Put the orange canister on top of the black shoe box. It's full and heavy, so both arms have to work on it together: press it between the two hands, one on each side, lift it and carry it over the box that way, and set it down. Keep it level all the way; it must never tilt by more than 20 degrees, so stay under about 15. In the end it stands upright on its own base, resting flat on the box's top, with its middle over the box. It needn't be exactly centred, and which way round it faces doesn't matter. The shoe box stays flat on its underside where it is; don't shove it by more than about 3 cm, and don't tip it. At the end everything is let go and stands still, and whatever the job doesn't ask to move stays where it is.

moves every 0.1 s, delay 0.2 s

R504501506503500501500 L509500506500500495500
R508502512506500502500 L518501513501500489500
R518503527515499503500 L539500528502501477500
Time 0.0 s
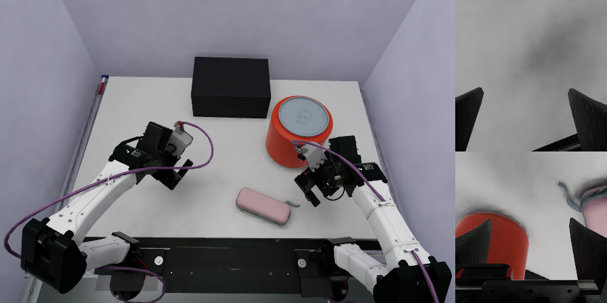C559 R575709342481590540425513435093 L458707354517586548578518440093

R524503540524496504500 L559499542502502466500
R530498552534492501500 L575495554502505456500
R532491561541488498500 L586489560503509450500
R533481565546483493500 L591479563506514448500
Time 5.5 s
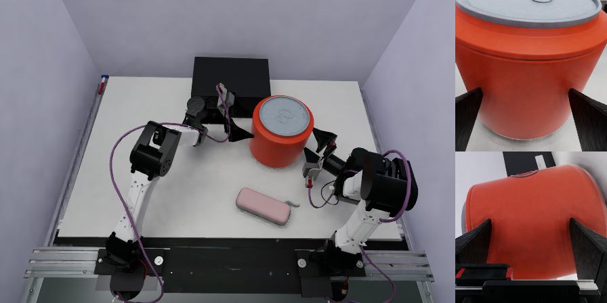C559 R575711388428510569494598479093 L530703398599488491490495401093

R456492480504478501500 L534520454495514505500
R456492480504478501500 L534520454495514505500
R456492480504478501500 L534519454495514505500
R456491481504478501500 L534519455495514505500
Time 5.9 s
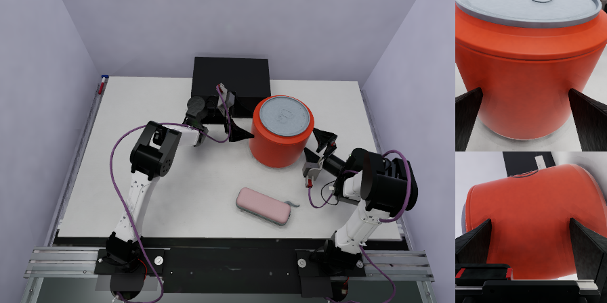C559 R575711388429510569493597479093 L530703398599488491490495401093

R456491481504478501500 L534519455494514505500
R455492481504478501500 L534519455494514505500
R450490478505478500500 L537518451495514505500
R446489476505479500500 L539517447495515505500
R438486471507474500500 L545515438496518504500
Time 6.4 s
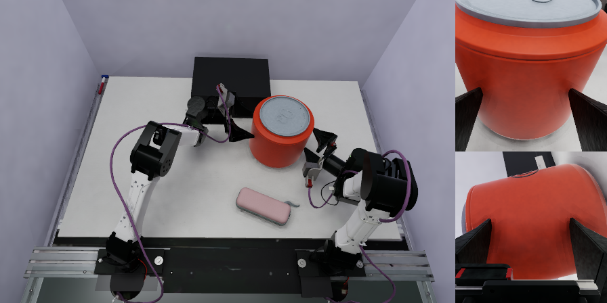C559 R575711388429510570492597479093 L530703398599488491490495401093

R431483465508468501500 L550512429497520504500
R425476460511461500500 L555504422500522503500
R418470454515456500500 L559495416504523501500
R415463452519454498500 L560485414507524499500
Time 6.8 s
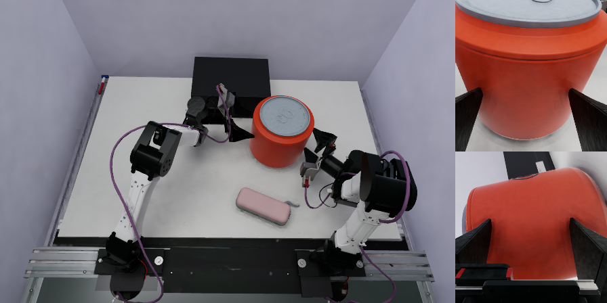C559 R576711388433510573492598480093 L530703398599488491491495401093

R413456449523451497500 L561475411511525497500
R412451449525450496500 L561467412513525496500
R410446448528449495500 L560460412516524494500
R410442448530448495500 L559454413518524493500
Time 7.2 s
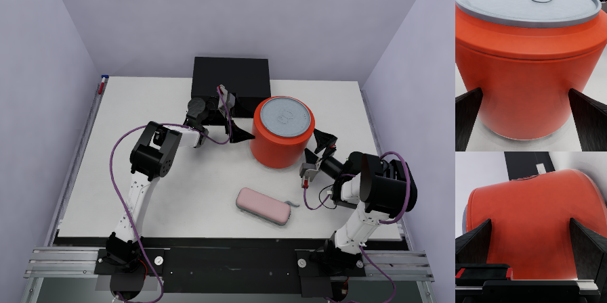C559 R576711387434510575493598481093 L530703397599488492491496400093

R409438449533448494500 L559448413519523492500
R409434450533447494500 L558444414520523492500
R409430451534447493500 L558439414520523491500
R409423452534447493500 L558434415520524491500
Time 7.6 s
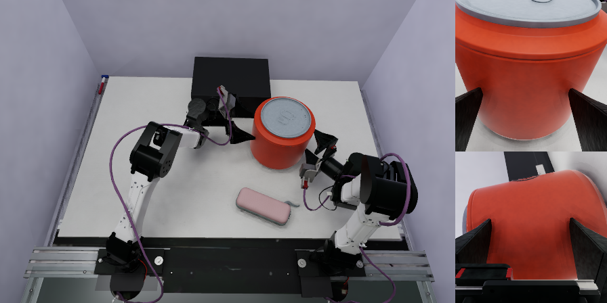C559 R576711386435510576493598480093 L530703396599488492492496400093

R409416454535447493500 L557428415521524491500
R408409455538446493500 L557423415522524491500
R408402457541445493500 L556418416523524490500
R408404458542445493500 L556421416524524489500
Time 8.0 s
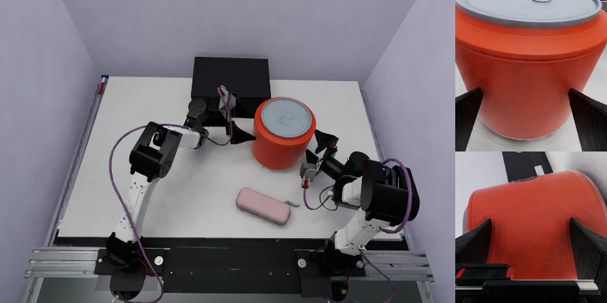C559 R577710386436513576492597478093 L531703396599488492492494401093

R408407458543445492500 L556424416525524489500
R408410458542445492500 L556427416525524489500
R408412458542445492500 L556428417524524489500
R408412458543445492500 L556428417525524489500
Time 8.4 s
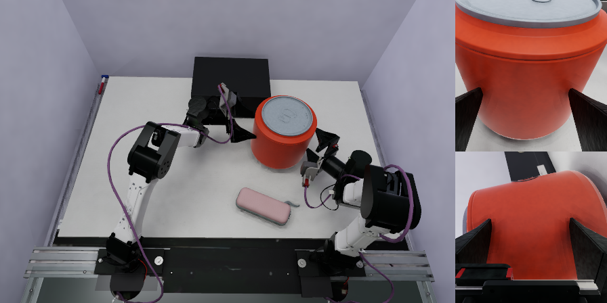C559 R577708385436513576492597477093 L531701395599489492492493401093

R407411458543445492500 L556428417525524489500
R408411459543445492500 L556427417525524489500
R408411459543445492500 L556427417525524489500
R407410459544445492500 L556427417526524489500
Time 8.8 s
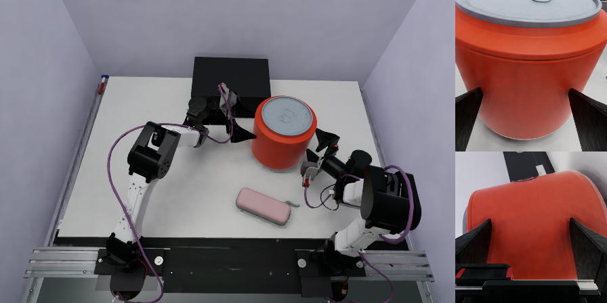C559 R577708385437513576492597476093 L531701395599489492492492401093

R407410459544445492500 L556427417526524488500
R408409459544445492500 L556426417526524488500
R408409459544445492500 L556426417526524488500
R406406458545444492500 L555423416526524488500
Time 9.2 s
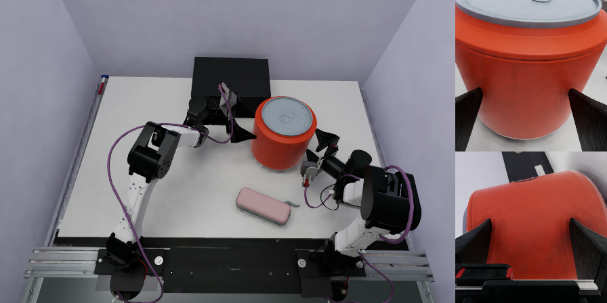C559 R577708385437514576492597475093 L531701395599489493492491401093

R405403458545444492500 L554420416526523488500
R403397457544443493500 L550417415525523489500
R400392456542441494500 L546415414524522489500
R396386454542440494500 L541409414524521489500
R393383452541439494500 L537407414523521490500
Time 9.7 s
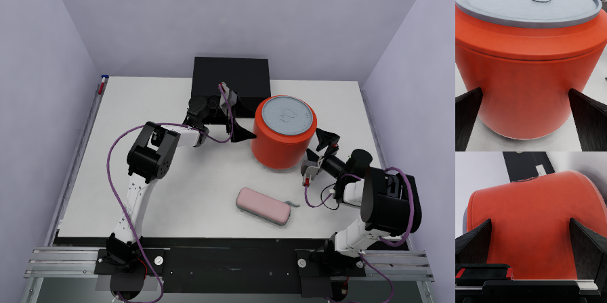C559 R576706386436513576492597476093 L531699395599489493492492401093

R390380448541437494500 L532407415523522490500
R387379445540436495500 L527407416522522491500
R385379442540435495500 L523409416521521491500
R384380438540435496500 L521412416521521492500
